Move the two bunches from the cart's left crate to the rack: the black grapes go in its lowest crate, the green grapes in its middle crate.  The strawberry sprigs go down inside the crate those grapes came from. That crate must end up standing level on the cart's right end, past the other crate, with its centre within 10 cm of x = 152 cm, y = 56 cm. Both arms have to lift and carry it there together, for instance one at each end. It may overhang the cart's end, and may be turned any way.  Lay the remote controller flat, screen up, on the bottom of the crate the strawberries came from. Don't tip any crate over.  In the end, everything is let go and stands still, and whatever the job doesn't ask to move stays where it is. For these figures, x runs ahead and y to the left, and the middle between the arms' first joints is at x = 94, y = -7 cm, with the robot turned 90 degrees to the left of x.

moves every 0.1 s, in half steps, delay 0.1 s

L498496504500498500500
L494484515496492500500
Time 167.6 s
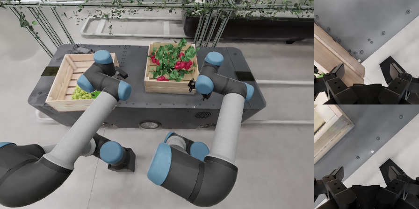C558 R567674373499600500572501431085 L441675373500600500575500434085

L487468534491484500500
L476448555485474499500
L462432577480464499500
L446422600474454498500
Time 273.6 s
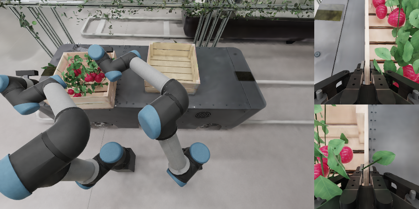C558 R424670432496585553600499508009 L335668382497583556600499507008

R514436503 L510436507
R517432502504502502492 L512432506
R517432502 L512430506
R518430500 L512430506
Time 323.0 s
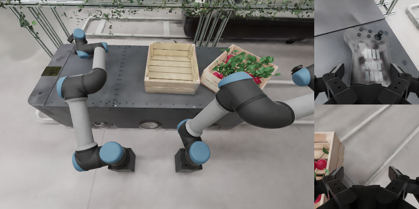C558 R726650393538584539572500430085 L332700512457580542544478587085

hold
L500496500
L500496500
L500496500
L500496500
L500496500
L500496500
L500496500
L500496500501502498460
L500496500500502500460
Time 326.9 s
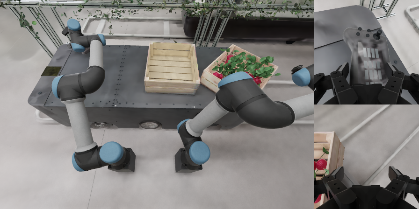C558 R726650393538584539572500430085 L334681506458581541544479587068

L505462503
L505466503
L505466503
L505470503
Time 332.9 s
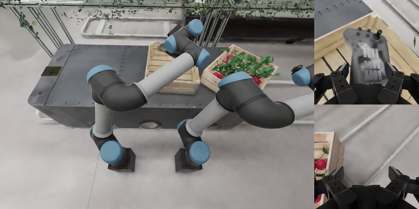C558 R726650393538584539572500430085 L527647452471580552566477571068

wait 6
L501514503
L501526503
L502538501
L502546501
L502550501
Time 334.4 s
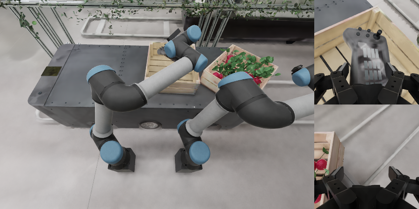C558 R726650393538584539572500430085 L526655453471580552566478571068

L501548498
L501550498
L501550498
L501550498
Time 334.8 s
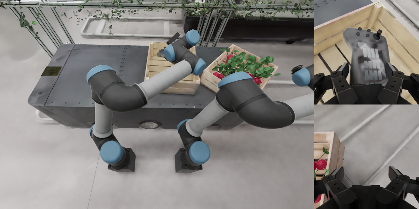C558 R726650393538584539572500430085 L526661453471580552566478571068

L502546501
L502548501
L502550501
L502552501
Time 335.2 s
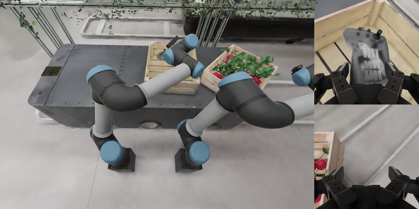C558 R726650393538584539572500430085 L526666453471580553566477571068

L503554499
L503556499
L503556499
L503552499
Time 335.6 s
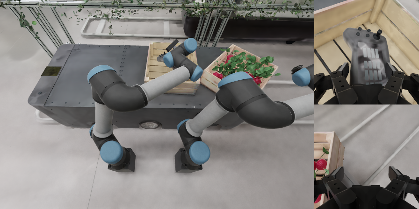C558 R726650393538584539572500430085 L526672453471580553566477571068

L503552499
L503552499
L503554499
L503554499
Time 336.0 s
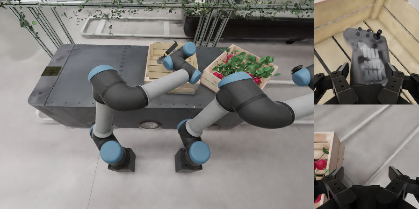C558 R726650393538584539572500430085 L526677453471580553566477571068

L503554499
L503554499
L503550499
L503542499
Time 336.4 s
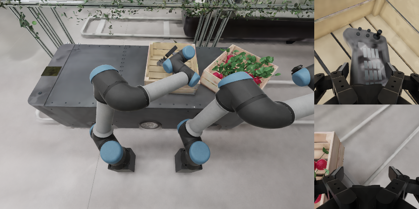C558 R726650393538584539572500430085 L526683453471580553566477571068

L503538499
L503536499
L503534499
L503534499
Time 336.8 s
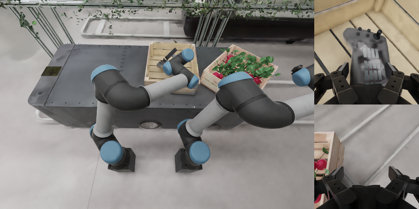C558 R726650393538584539572500430085 L526687453471580553566477571068

L503532499
L503530499
L501528498
L501526498
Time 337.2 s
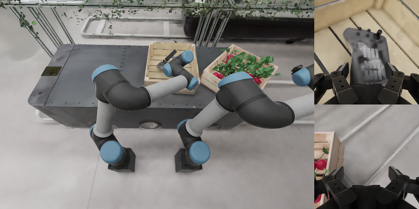C558 R726650393538584539572500430085 L526690453471580553566477571068

L501524498
L503522499
L503520499
L503520499
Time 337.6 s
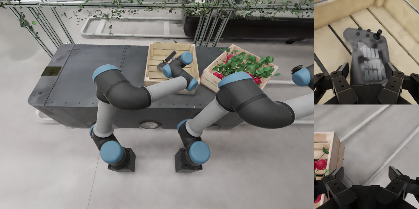C558 R726650393538584539572500430085 L526692453471580553566477571068

L503518499
L503516499
L503516499
L503516499
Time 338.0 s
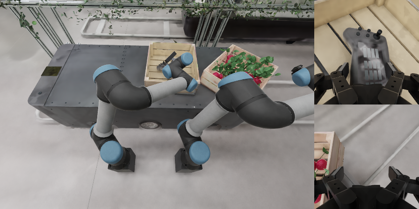C558 R726650393538584539572500430085 L526693453471580553566477571068

L503516499
L503516499
L501514498
L501514498
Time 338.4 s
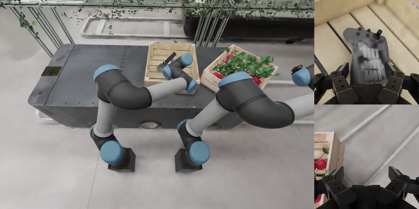C558 R726650393538584539572500430085 L526694453471580553566477571068

L501514498
L503514499
L503514499
L503514499
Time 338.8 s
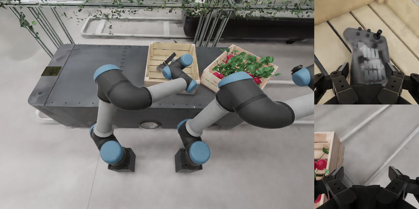C558 R726650393538584539572500430085 L526695453471580553566477571068

L503512499
L503510499
L503508499
L503506499
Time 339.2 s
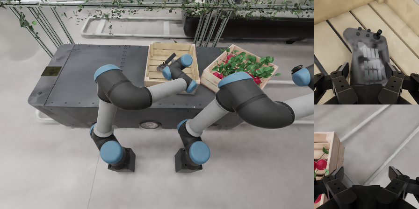C558 R726650393538584539572500430085 L526696453471580553566477571068

L501506498
L500504500
hold
L501502498499500502517
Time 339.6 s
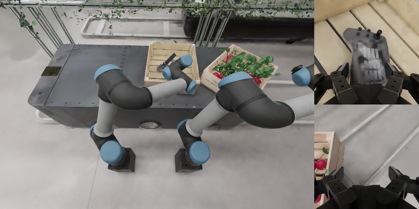C558 R726650393538584539572500430085 L526696453471580553566477571068

L501502498499500502517
L501502498499500502517
L500502500499500502517
L500502500500500500517
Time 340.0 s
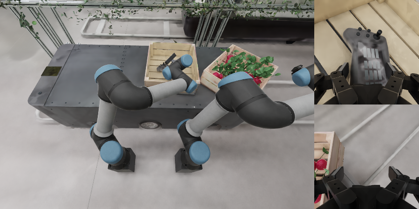C558 R726650393538584539572500430085 L526697453471580552566478571080

L500500500500500500505
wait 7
L500486500
L500474500
L500462500
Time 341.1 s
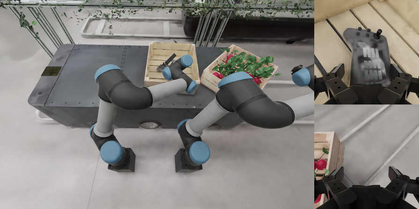C558 R726650393538584539572500430085 L526696453471580552566478571085

L500454500
L500450500
L500448500
L500450500
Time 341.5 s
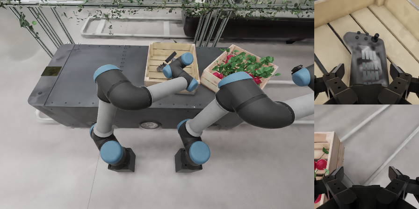C558 R726650393538584539572500430085 L527692453470580552566478571085

L500448500
L498448499
L498446499
L498446499
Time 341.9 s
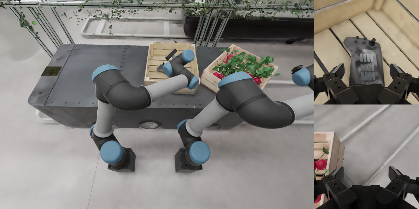C558 R726650393538584539572500430085 L527686453470580552566478571085

L498444499
L498444499
L498448499
L498448499
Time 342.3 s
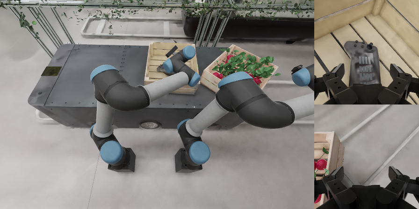C558 R726650393538584539572500430085 L527680453471580552566478571085

L498448499
L498448499
L498446499
L498446499
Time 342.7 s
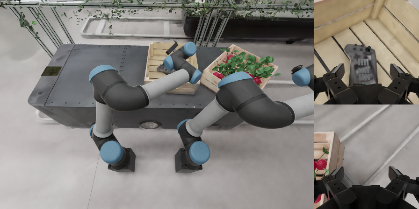C558 R726650393538584539572500430085 L527675453471580552566478571085

L498444499
L498448499
L498460499
L498472499
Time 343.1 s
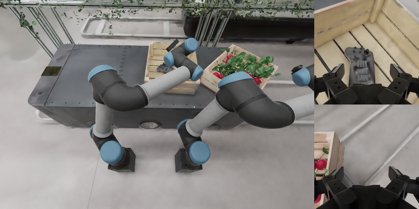C558 R726650393538584539572500430085 L527669453471580552566478571085

L498482499
L498488499
L498492499
L498496499
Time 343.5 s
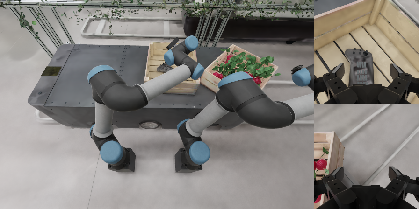C558 R726650393538584539572500430085 L527667453471580552566478571085

hold
hold
hold
hold
